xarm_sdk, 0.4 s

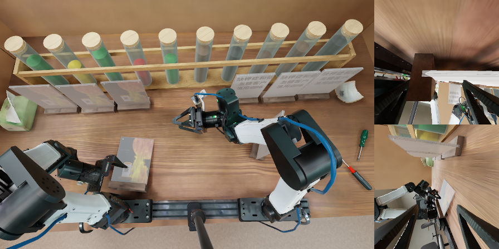R 284 49 106, -3 97 -24, 5 -24 -97, 72. L 100 259 41, -17 -68 -72, 99 -11 -13, 93. Camera 62 27 786, 31 -1 -95, -2 -100 0
right.set_servo_cartesian([284.0, 49.2, 106.4, -104.0, -2.4, 2.4])
right.set_gripper_position(654)
left.set_servo_cartesian([100.2, 259.4, 40.6, -169.8, 43.4, 90.4])
left.set_gripper_position(845)

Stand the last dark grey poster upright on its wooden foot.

right.set_servo_cartesian([283.7, 55.7, 108.1, -96.0, 0.9, 8.1])
right.set_gripper_position(661)
left.set_servo_cartesian([102.1, 258.3, 41.2, -170.4, 43.4, 90.4])
left.set_gripper_position(105)
